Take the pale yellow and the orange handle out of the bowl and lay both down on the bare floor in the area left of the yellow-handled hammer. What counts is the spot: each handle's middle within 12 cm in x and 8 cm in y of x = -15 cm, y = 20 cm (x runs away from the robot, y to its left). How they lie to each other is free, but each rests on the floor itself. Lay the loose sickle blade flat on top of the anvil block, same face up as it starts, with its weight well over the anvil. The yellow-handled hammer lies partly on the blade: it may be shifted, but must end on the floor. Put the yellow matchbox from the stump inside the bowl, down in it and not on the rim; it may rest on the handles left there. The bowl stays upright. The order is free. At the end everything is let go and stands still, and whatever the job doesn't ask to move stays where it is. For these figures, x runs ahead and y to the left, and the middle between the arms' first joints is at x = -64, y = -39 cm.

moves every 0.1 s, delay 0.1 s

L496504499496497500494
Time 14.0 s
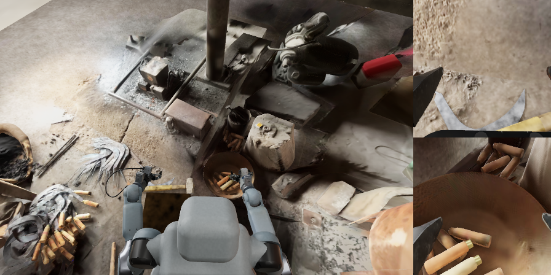C557 R559848412490558581599497514102e585802263 L419850416522559577596501472101e417803269

L493507499492494499494
L491508500490491499485
L490509501488489499488
L490510500487488499482
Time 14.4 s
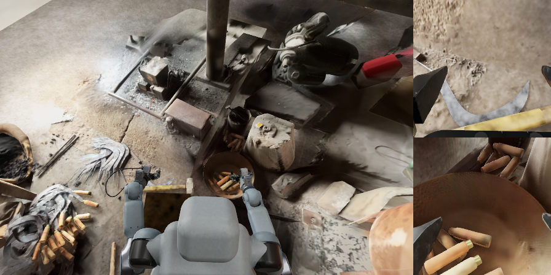C557 R559848412490558581599497514102e585802263 L415853415515567572598496482091e415801272

L485519493482489501488e390428531
L485530487478487501483e415434542
L478534484476485502488e438443548
L474535485476485502485e461456549
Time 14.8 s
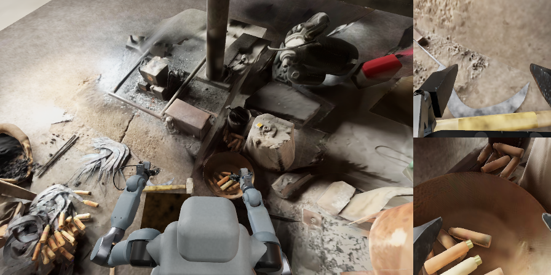C557 R559848412490558581599497514102e585802263 L413856417508578563600492498071e390786282

L475532490480486502491e479470547
L477531496485489501491
L480533497487490500495
L484524498491492500500e501492527
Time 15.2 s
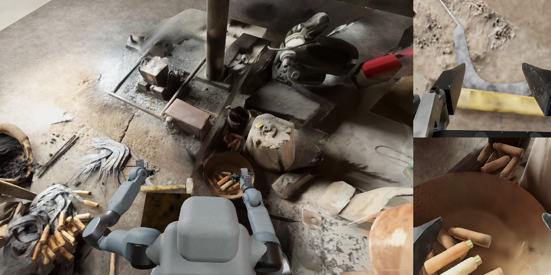C557 R559848412490558581599497514102e585802263 L404868414498591541598495518058e382775298

L487520499492494501500e502493524
L487520498492495501500
L489520498493495500500
L490517498495495500500
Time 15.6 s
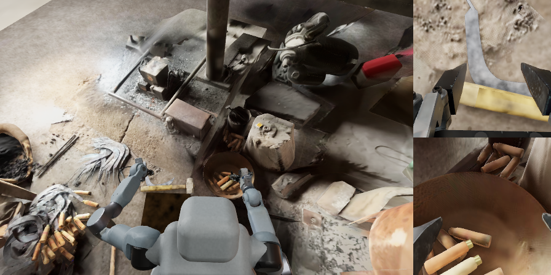C557 R559848412490558581599497514102e585802263 L400877413495595530596497527057e384774308

L492513498496496500500
L494511498496497500495e501492515
L494509499497498501495e499490515
L492507500497498501500
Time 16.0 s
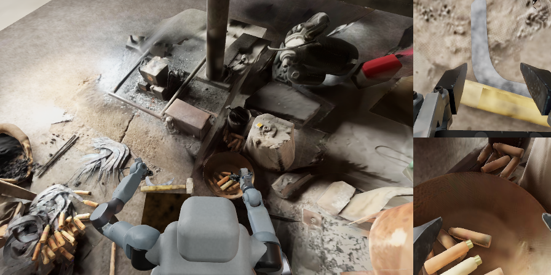C557 R559848412490558581599497514102e585802263 L398882413494597524595498532054e386773313

L494507499497498500500
L496507499497498500500
L497508498498498500500e500491513
L497505499e497487512
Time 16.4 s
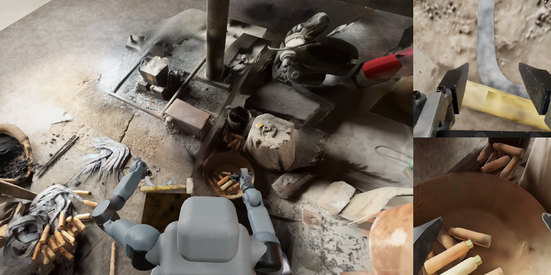C557 R559848412490558581599497514102e585802263 L397884413493598521594499535053e387772316

L494501499
L497500500
hold
hold
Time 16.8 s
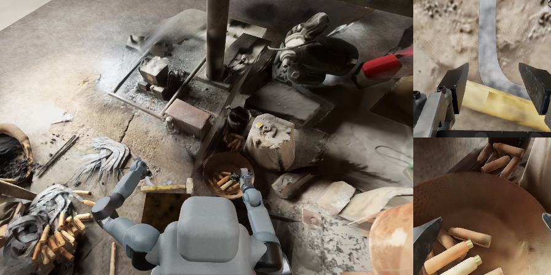C557 R559848412490558581599497514102e585802263 L396885413492598520593500535053e387769319

L502515498496500499500
L505530496493501498500
L504525496495501499500
L500521493496500499500
L502523491495500498500e512496519
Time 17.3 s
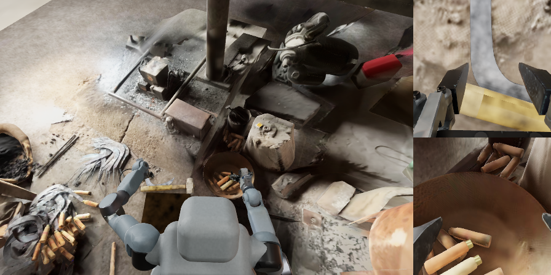C557 R559848412490558581599497514102e585802263 L398894411495599514594500534053e392772324

L506518485496500499500
L502507483
L505502481
L511502480
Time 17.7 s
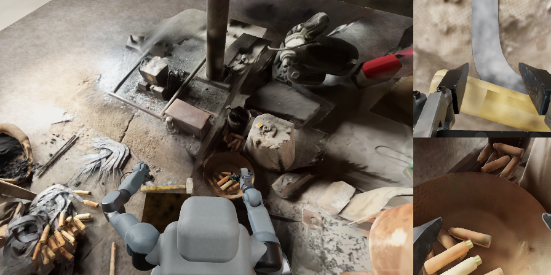C557 R559848412490558581599497514102e585802263 L399899406496599510594501535053e393770326

L512500481e487490493
L512502477e488489495
L511503476498503501500
L512504475
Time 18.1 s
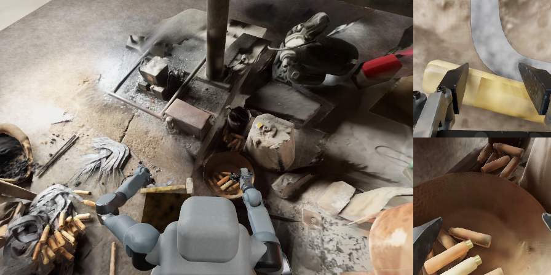C557 R559848412490558581599497514102e585802263 L402898400496599512593500536052e388768322

L510505481
L507505487
L498504503500500500500
L490504515502500501500
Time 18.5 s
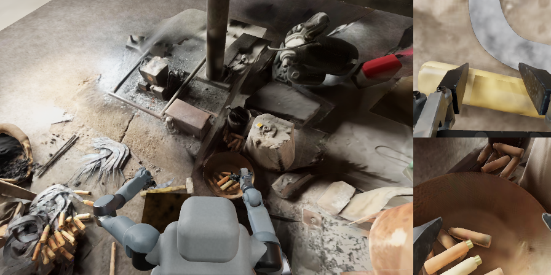C557 R559848412490558581599497514102e585802263 L403899397495599511594500535052e386767321

L485503523503500502500
L483500524503500502500e508496516
L487501519503500501500e507495515
L487500515
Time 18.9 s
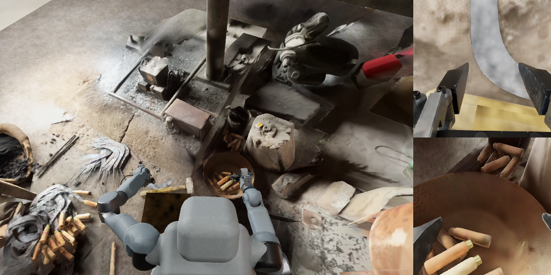C557 R559848412490558581599497514102e585802263 L400900405495599515594500534052e390767325

L491501509501500501500
L494500508501500501500
L495501507
L496500508501500501500
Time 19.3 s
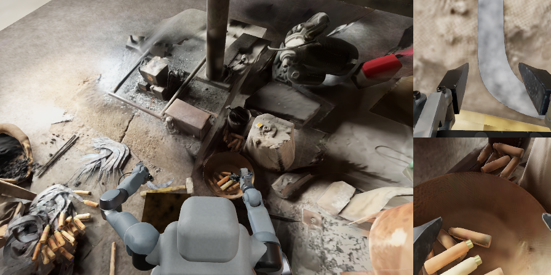C557 R559848412490558581599497514102e585802263 L396900409494598517594500534052e391767328

L495500507
L496500507501500501500e503495508
L496501506e503494509
L495500505
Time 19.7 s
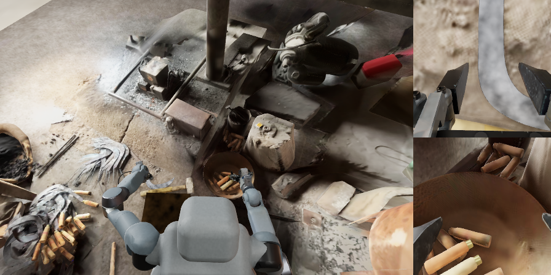C557 R559848412490558581599497514102e585802263 L395900412493598519594500535052e393767330

L497500502
hold
hold
hold
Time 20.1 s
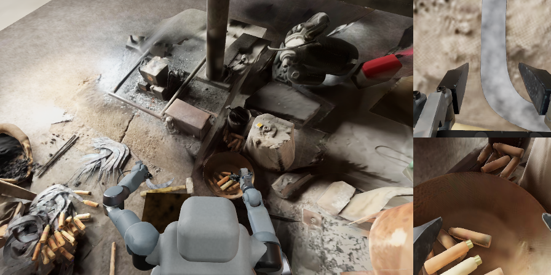C557 R559848412490558581599497514102e585802263 L394900413492598519594501535052e394766331

L501502499501501500491
L501503499501501500491
L501504498500500500493
L500504499
L500504499
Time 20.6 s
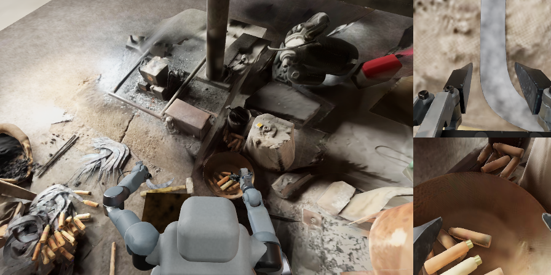C557 R559848412490558581599497514102e585802263 L394900413492598520594500534044e394766331

L500503499
L500503499e502496505
L500503500e502496506
L498503500
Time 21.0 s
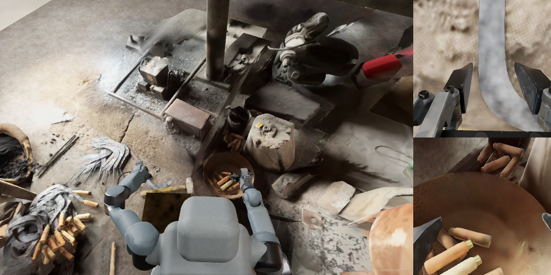C557 R559848412490558581599497514102e585802263 L395902413493598519594500535044e395766332

L499502501
L500503500
L500503500
L499504499
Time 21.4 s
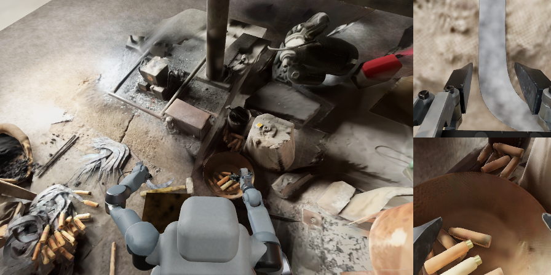C557 R559848412490558581599497514102e585802263 L395902413493598520594500534044e396766333

L499503499
L500504498
L500500500
hold
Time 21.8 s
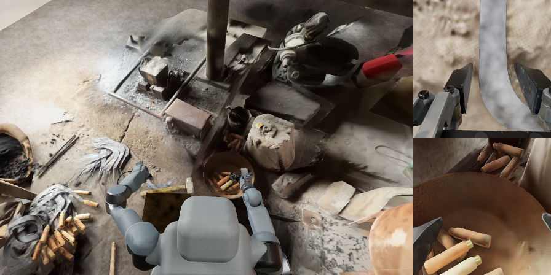C557 R559848412490558581599497514102e585802263 L394902414492598520594500535044e396766333

hold
L500502501
L500502501500500500460
L500502500500500500460
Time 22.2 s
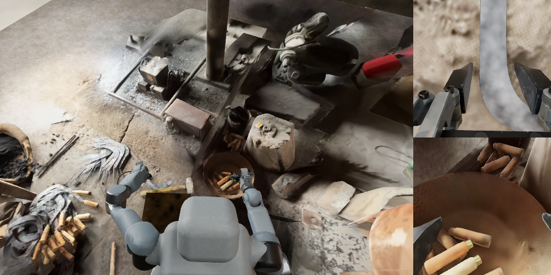C557 R559848412490558581599497514102e585802263 L394902414492598520594500534039e396766333

L501498499500500500467
L500494499500500500471
L499488504500500500471
L498483510501500500471
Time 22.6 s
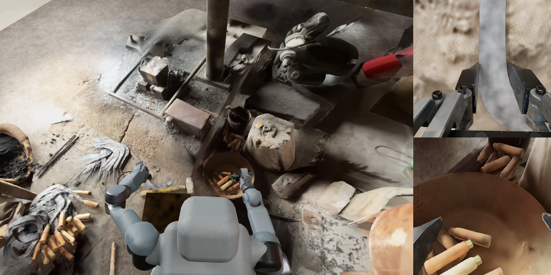C557 R559848412490558581599497514102e585802263 L394902413492598519594501534030e395765333

L498473515
L496466515e488478504
L496455518504500500490e480471497
L496448516506501502490
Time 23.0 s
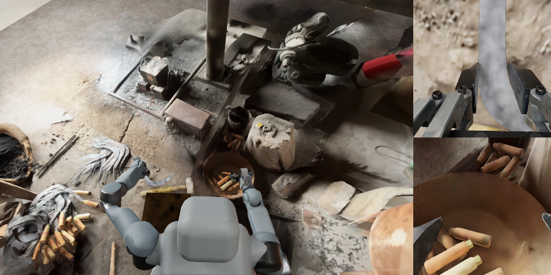C557 R559848412490558581599497514102e585802263 L392891418492598521594501535030e390759333

L500445512508500502490
L505442512509501502490
L508444510510501503490
L507446509512501503490
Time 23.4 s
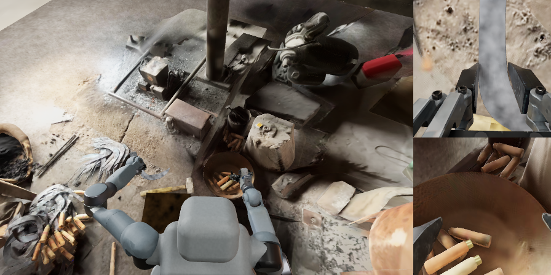C557 R559848412490558581599497514102e585802263 L389870422487594530593502536030e380748327

L509468505508502501490
L507487503
L504498502
L501498502
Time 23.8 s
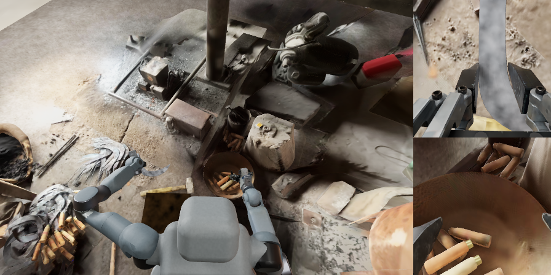C557 R559848412490558581599497514102e585802263 L390859423486591538594500534030e375743321

L501498502
L501498502
L501498502
L501498502
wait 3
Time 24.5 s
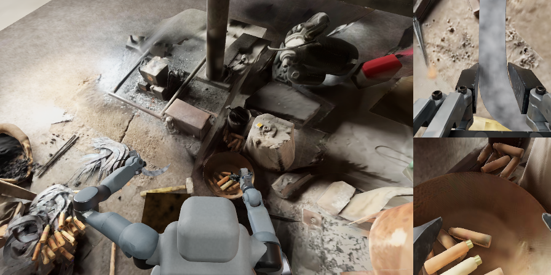C557 R559848412490558581599497514102e585802263 L391859423486591539594500534030e375743322

hold
R502496504500502500500 L508491507
R505492507500504500500 L516482515501501501490
R505488510500505501500 L525476522503503500490
R505487511500505501500e503500512 L526476521503503500490
R505487512500504500500e507499513 L523477519
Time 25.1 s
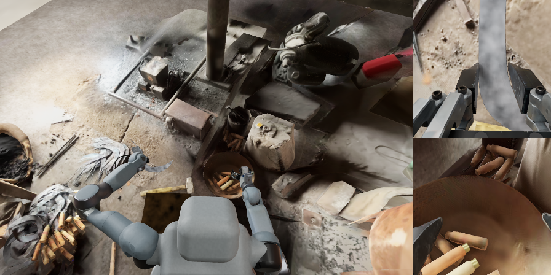C557 R561845414494558581600498508102e583803265 L397852429485590541594500533030e376742324

R503491508 L517485513
R503491508500503500500 L517485514502502500490
R506489509500505501500 L518482514502502501490
R506484513500506501500e503500516 L525477520502503500490
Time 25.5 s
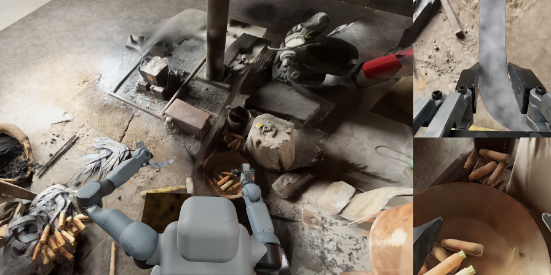C557 R563842417499559581600497504102e584803269 L403845434485589543595501531030e378741327

R505489509500504500500e512496514 L518484514
R504489510501503499500 L515484513502501500490
R504489510500505500500 L516482515502501501490
R505486513500506501500e513495521 L526476521502503500490
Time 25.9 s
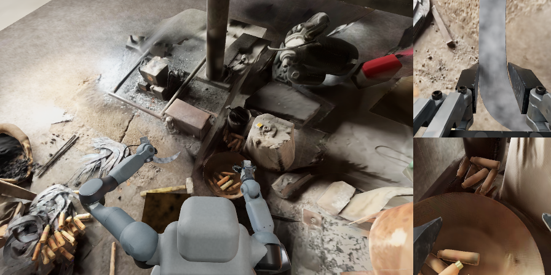C557 R566838421504559581600498496102e586803274 L410838440486588546596500529030e380740331

R504490509e518492517 L518484514
R505490509500503499500 L513484513501501500490
R506490510499505500500 L514482515502501501490
R506485514500506501500e507495522 L523476521503502500490
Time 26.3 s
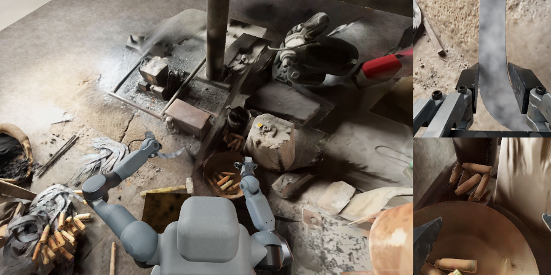C557 R568834424509560580599498490102e589802280 L418830446487587548596500527030e383739335

R505490510500503500500e514492517 L516484514
R504490509500503499500 L513485514501501501490
R506490510499505500500 L515482516501501501490
R505486513500505501500e503495520 L523476521502502500490
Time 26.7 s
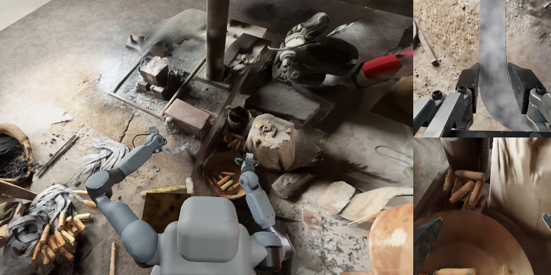C557 R571830428514560579599499483102e591800286 L425823452487585550597500525030e387738339

R505490509500503500500e510492516 L514484514e508489511
R505491509500504499500 L512485513502501501490e508489511
R506490511500505500500 L514483515502502502490
R505486513500505501500e503493521 L521477520502502501490
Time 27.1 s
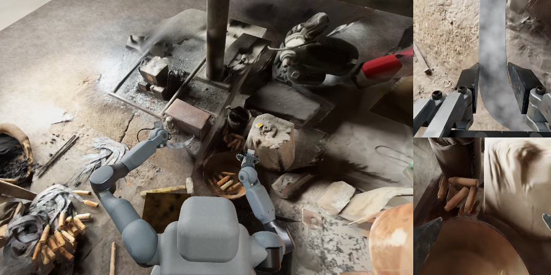C557 R573826431519560577597499477102e593798292 L432816458488584553597500523030e391735344

R506490509500504500500e513489517 L513485513
R506489510500504499500 L512484514501501500490
R505491510499505500500 L515483516501501501490
R506488513500506501500e502491522 L522476521503502501490
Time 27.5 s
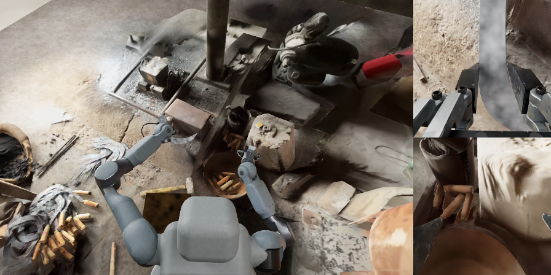C557 R575822435524561575596499471102e594796299 L439809463488583555598500520030e396732348

R505492509500504501500e512487518 L515484514e511487510
R507491510500503499500 L512486514502501500490e511487510
R506491512500505499500 L514484517502502501490
R506489514500506500500e500489523 L521480521502502501490
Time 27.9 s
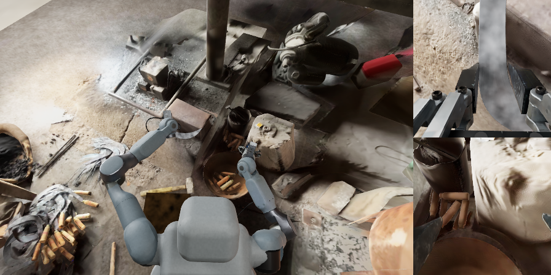C557 R578818439529561574593500464102e595793305 L446801470490581558598500518030e402729353

R506490514499507501500e504485525 L522481522502502501490
R510488515499507499500 L522483523502502501490
R506490515500506500500 L521485522502501501490
R505492515500505501500e499487521 L521493524503501501490
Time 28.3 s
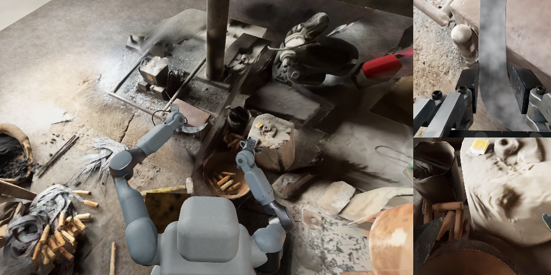C557 R581814444535562570590500456102e594789314 L457794477491579561599500515030e411726358

R507492516499506500500e502484523 L522500527503502501490e532495514
R509490514500505499500 L516505522e528495511
R506492517500503500489 L504511522502500502490
R508494520500503500489 L498516525503499501490
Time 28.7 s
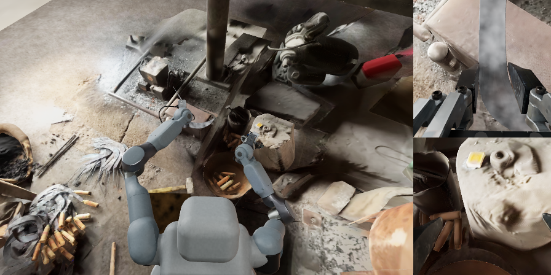C557 R583811449540563567586500449101e594785322 L466793487492576564599500512030e423725363

R510493525500504500483e499480524 L494522523502499501490
R510494526499504500489e500478525 L492522521502499501490
R512495526499504499485 L489519519504498501490
R510498526500504500489 L490518517505498502490
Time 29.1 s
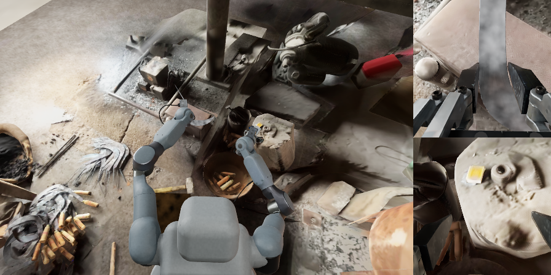C557 R587809458543563565584500445083e592779330 L467800496492573568599500512030e433729365

R508501526500504500484 L493518514504499502490
R509502526500504500489 L494518513505500501490
R509502525499504500485e489479522 L493518511505500501490
R509502525499504500490e489477523 L492520509505499502490
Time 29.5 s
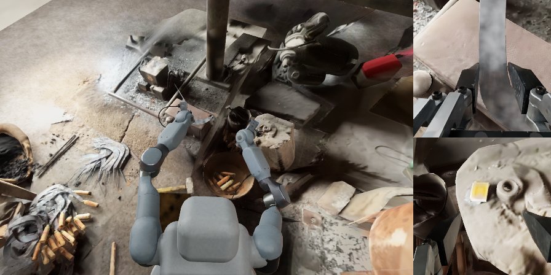C557 R590809468545564563581500441065e587774338 L465806502491568573599500512030e439734365

R509500524500504499487 L496519507505499502490
R507501520500503500491 L496521505505500502490
R507502515499503500491 L496522503504500502490
R507500512499502500495 L497523501503500502490
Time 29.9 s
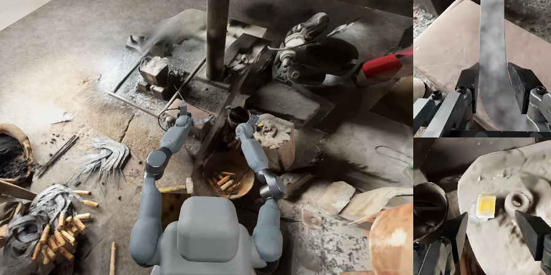C557 R593810477548564560578500438051e582767346 L464811506490561579599500512030e443740365

R503500507 L497523501502500501490
R502500502 L497524500502500501490
L497517498501499501521
Re503495502 L496508498500499501536
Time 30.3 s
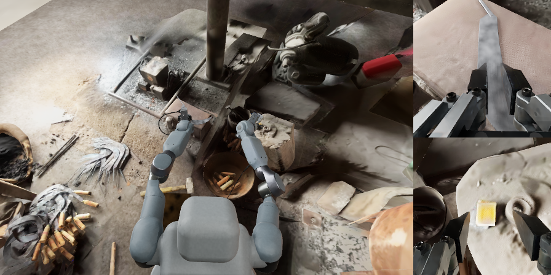C557 R594810479548564559577500437048e580764348 L465818507490558581599500512012e448745363

Re503495502 L497502499500500501539
R503498500 L497503499500500501520
L498503499500500501505
L499503499
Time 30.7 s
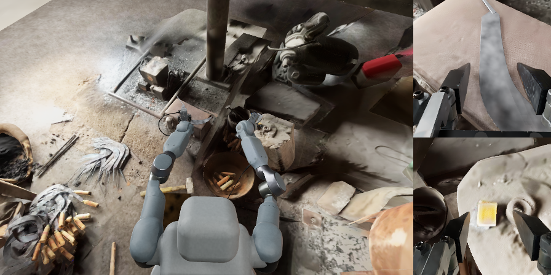C557 R594810479549564559578500437048e581763348 L464819507489557581599500513049e448746363

L499502499
hold
L500494496
L500487492
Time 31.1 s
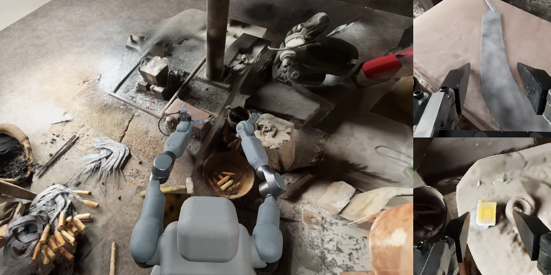C557 R594810479548564559578500437048e581763348 L463819506489557581599501513049e446745363

L504476487
L511472485
L513474485e468490495
L512483491e481498496
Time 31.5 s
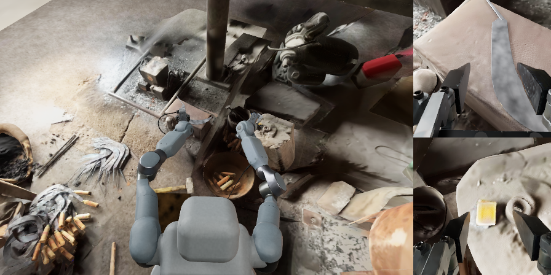C557 R594810479548564559578500437048e581763348 L462811501487557581599503514049e433740363

Re503494502 L509489491
Re504494502 L505490490
R501498501 L503488492
L504488494
